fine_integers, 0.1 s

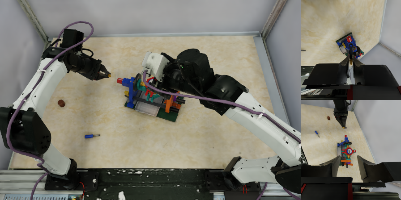R 263 -32 330, 55 71 -44, 83 -38 42, 60. L 373 173 200, 43 -29 -85, 72 -47 52, 9. Camera -167 -35 953, 49 4 -87, 1 -100 -4
26261,-3206,32957,-19077,-16061,-15135,5970,37317,17281,19954,23216,12535,3448,940

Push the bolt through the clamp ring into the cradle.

26325,-3003,32579,-19050,-16234,-15236,5949,33356,9307,24868,21908,12858,-50,0
